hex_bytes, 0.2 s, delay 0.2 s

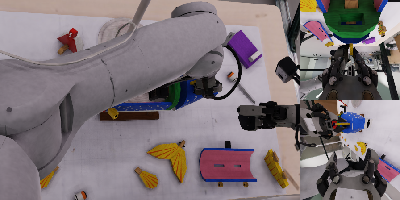R 398 682 191, -86 49 13, 50 86 7, 89. L 328 692 262, 48 88 4, -9 1 100, 7. Camera 852, 26 92 28, 96 -27 0

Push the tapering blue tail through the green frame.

80080080080080080040D8347F67E3800800800FFF
